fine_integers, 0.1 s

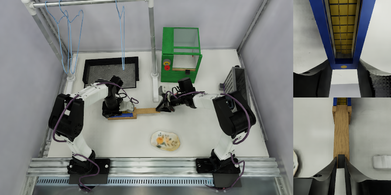R 283 -36 73, -5 93 -37, 100 3 -4, 12. L 274 236 43, -3 3 -100, -100 -2 3, 44. Camera -174 -13 980, 50 4 -87, 0 -100 -4
28282,-3557,7289,-14677,-14733,-9488,1167,27416,23627,4333,22440,-21924,-660,4385

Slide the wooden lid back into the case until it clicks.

28780,-2761,7190,-14579,-14947,-9721,0,27801,23513,4334,22495,-21967,-418,0
